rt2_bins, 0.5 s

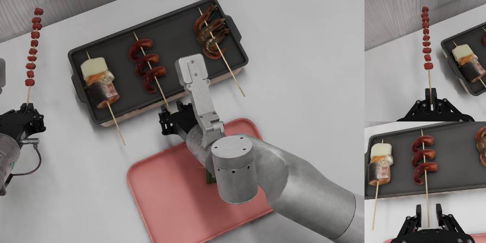R 428 28 92, 71 11 -70, 1 -99 -14, 25. L 509 277 148, 67 -25 -70, -35 -94 0, 3. Camera 153 123 913, 29 -12 -95, -38 -93 0

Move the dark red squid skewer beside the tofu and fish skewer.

0 128 131 114 127 128 128 166 128 128 128 128 128 128 255
